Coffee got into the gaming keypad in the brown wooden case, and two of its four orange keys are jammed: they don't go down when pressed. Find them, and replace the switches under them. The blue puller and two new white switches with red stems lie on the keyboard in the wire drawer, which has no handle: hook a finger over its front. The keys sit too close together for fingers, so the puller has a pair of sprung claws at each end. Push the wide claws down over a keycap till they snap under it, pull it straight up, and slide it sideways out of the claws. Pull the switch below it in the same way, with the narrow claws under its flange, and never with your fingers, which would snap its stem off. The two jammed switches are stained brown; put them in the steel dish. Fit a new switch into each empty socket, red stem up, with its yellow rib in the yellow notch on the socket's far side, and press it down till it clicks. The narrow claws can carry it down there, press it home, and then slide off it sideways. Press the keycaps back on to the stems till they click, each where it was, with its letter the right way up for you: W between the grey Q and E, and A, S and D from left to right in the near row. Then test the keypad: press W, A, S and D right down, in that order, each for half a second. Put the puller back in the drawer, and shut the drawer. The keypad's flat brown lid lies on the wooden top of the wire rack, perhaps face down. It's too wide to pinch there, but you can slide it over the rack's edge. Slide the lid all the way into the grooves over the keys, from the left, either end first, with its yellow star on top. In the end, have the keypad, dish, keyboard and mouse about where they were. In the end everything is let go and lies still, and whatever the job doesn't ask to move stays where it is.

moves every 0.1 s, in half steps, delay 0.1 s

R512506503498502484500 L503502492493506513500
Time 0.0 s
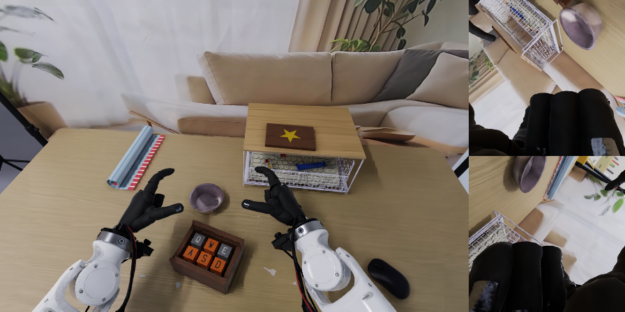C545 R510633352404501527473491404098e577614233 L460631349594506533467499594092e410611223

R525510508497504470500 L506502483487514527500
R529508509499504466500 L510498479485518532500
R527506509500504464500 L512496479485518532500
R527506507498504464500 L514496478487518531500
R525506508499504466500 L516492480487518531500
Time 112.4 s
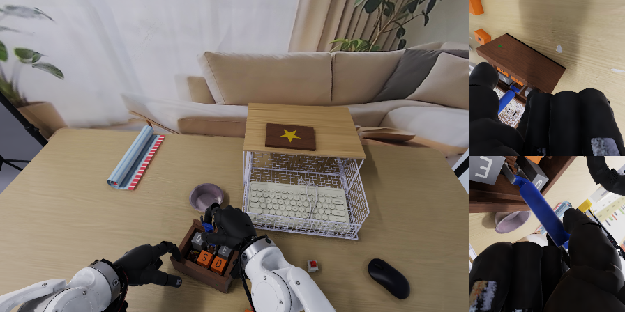C545 R481639333406534510489500401015e560617223 L462650309581558494478541588058e373573236

R500518498 L496506498
R500506498 L496506498
R500496498 L496504498
R502488498 L496504498
R500480498 L496504498
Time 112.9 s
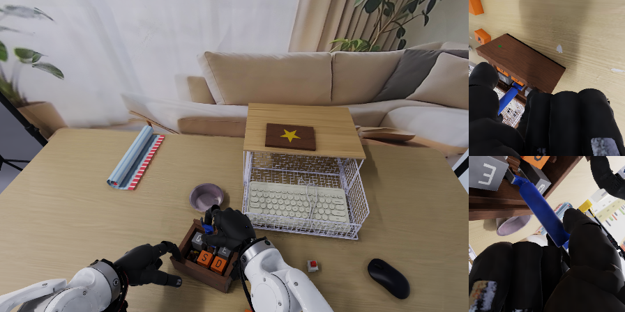C545 R481640332406534510489499401015e560617223 L462650309581558494478541588058e373573236

R502476500 L496504498
R500452502 L496504498
R502444500 L496504498
R502452502 L496504498
R502438502 L498482500
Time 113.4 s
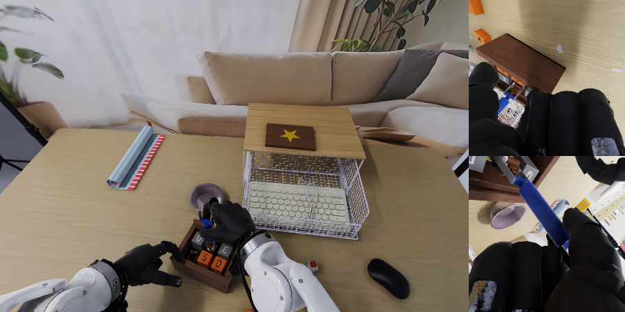C545 R480632332406534509490499401015e560617223 L462650309581558494478541588058e373573236

R504414502 L498460500
R502432504 L501464506
R502472504 L501484506
L500496502
L500496502
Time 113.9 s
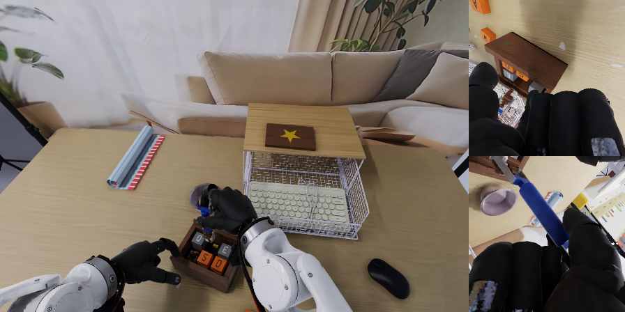C545 R480620332406534509490499401015e560618224 L462645309581558493477542588058e372570236

L498496504
L498496504
L498498502
L500498502
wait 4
R502482500501502510490 L493478515501506490500
R502464498500504522490 L487454529502514478500
R500462498501504530490 L469452551504516476475
R500472496499504532490 L464458558503516474475
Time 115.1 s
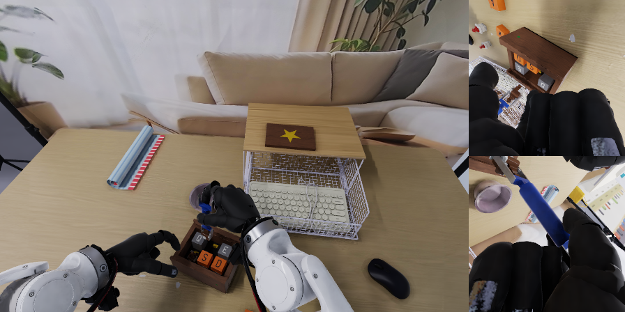C545 R481615332404524511488499401015e560617223 L462639312587548487489544589052e371567236

R502488498498502520490 L472476543504508483491
R502492498500502518490 L472478545505506485500
R502484498500504524490 L477470549502514478500
R500490498498504520490 L473476549502510484500
R500490498498502520490 L475476551502508482500
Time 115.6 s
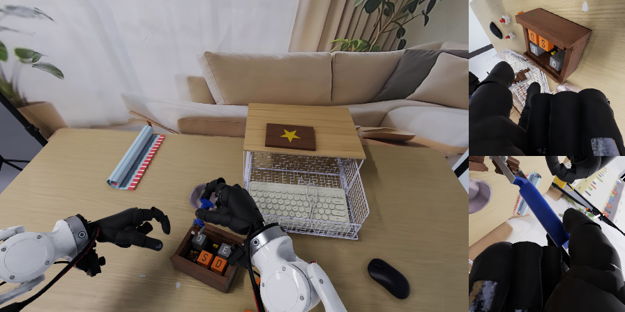C545 R481611332401504514486496401015e556617218 L456631323592531477509543590034e372567239

R502486498500502524490 L481474546502512478500
R502490498500504522490 L479478548504508481500
R500490498498504520490 L486482540502508482500
R500490498498502518490 L491484531500508482500
R502490498500502516490 L491486529503506486500
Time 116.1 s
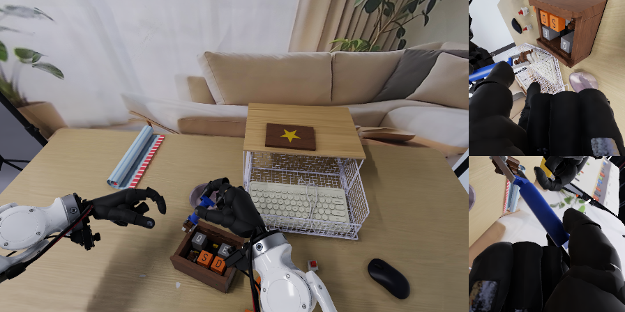C545 R482607331402486516485493401015e553617215 L452625332594514467525539589034e375575244

R502492498499502514490 L492488523503506490500
R500496498499502510490 L496494517501504492500
R500494500499502512490 L503496512501504494500
R500490500500502516490 L511496507499504492500
R500490500500502516490 L513494505499504492500
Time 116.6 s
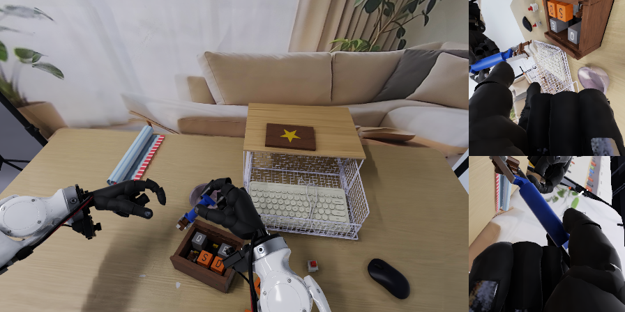C545 R482605331405475517485491402015e550616213 L452622336593506463533535588034e379579248

R500490498500502516490 L512496503501504492500
R500492498499502514490 L510496503501504492500
R500496500499502508490 L506502501
L500504502
hold
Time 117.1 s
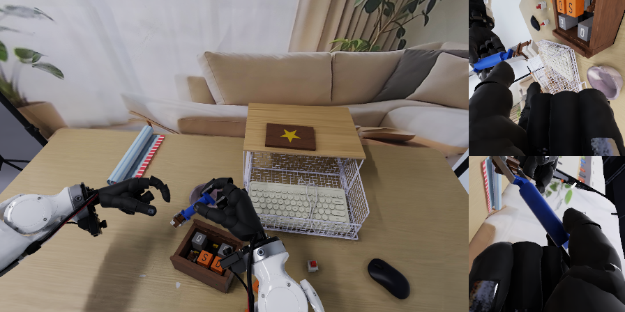C545 R482603330408466518484490402015e548616212 L454621337592501460538532587034e381582250

hold
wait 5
L513512491
L524524481502498500500
L531532473504498498500
L531532473
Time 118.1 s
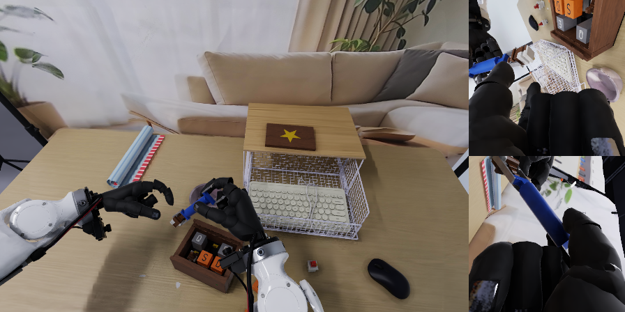C545 R482603330408466519484489402015e548616212 L457624335592502461536531588034e381583250

L530520477
L528508483
L527502487
L527502487
L517502490500500500466
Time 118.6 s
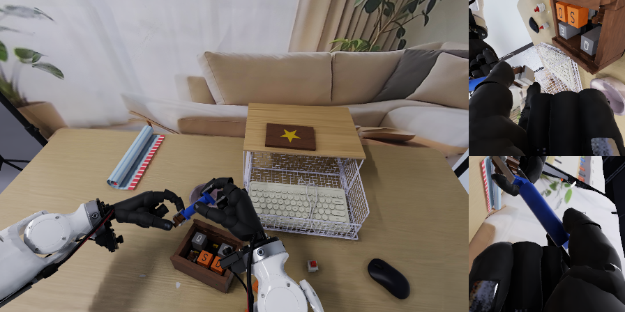C545 R482603330408466519484489402015e548616212 L464627331592501462536530588034e382585248

L507502493500500500466
L502502496500500500485
L500502498500500500485
L500502498500500500485
L505506508
L508508517
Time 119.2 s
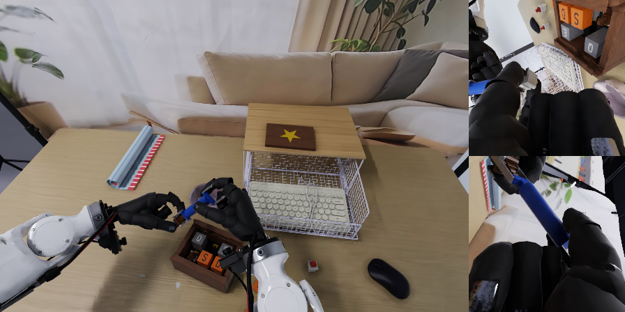C545 R482603330408466519484489402015e548616212 L465627331592501462537530588018e382585248

L508506521
L503504514
L501502512
L503504514
L504504516
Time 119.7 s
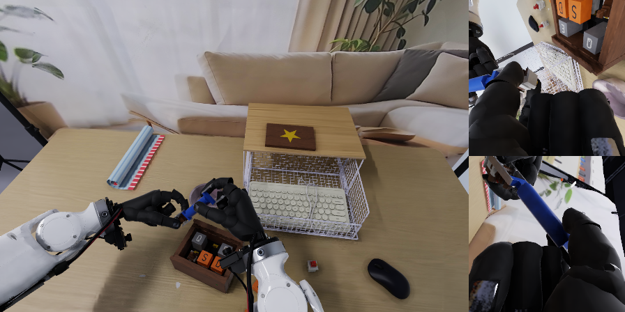C545 R482603330408466519484489402014e548616212 L467629334592501461537530588018e384588250

L504504516
L504504516
L501504510
L498502504
L498502502
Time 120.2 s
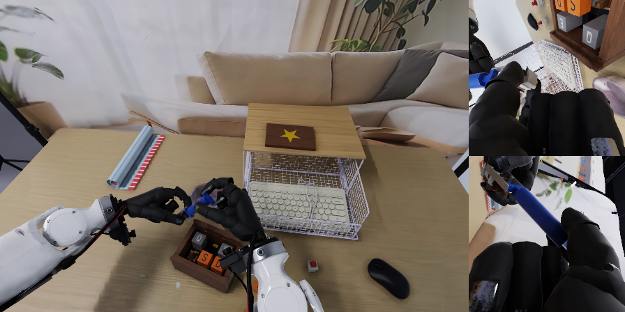C545 R482603330408466519484489402013e548616212 L468629336592500461537530588018e386589252

L498502502
L498502502
L498502502
L498502502
L498502502
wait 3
L499502508
L501504512
L501504508
L499504508
L499506512
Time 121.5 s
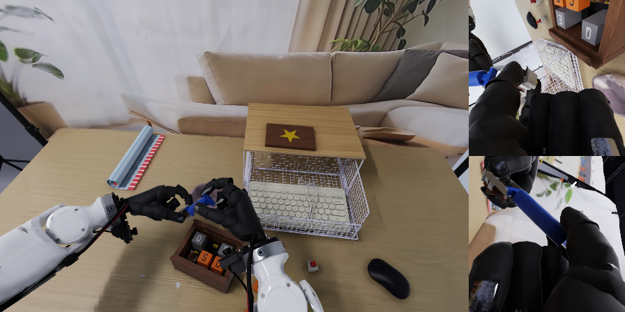C545 R482603330408466519484489402012e548616212 L469629338592501461537529588018e387590254

L499504510
L496504504
L496504500
L496504500
L496504500
L496504500
L496504500
L496504500
L496504500
L496504500
L496504500
L496504500
L496504500
L496504500
L496502498504502498490
L498500498508506495490
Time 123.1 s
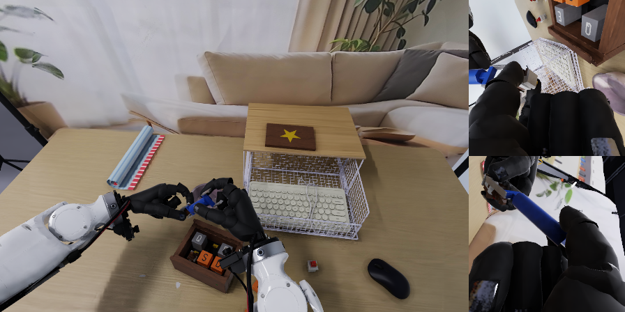C545 R482603330408466519484489402012e548616212 L469629339592500461537528588018e389590255

L498500496508508495490
L498498496508508495490
L500498498506506497490
hold
hold
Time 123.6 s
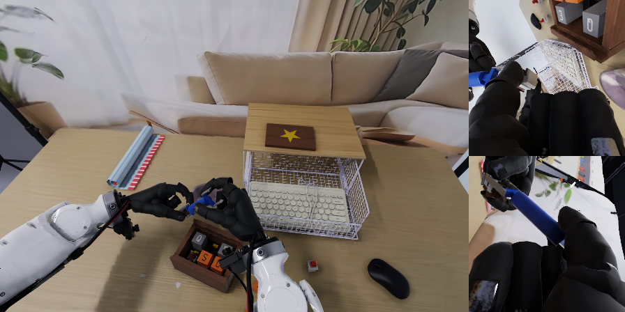C545 R482603330408466519484489402010e548616212 L469629339590500456543522588018e390592256

hold
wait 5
L495498492500498500490
L490498485
L490498481498498500490
L490496483
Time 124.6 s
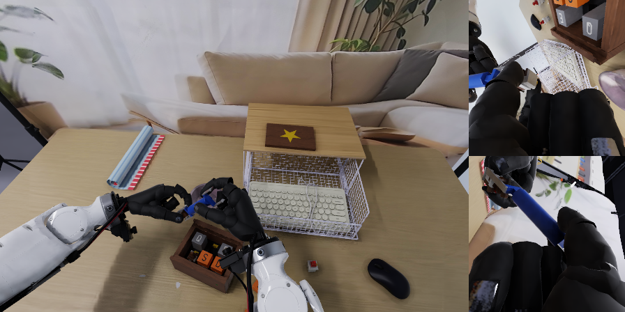C545 R482603330408466519484489402010e548616212 L467629337590500457542522588018e389591255

L490496483498498500490
L490496485
L493498489
L493498491498496500490
L493496489
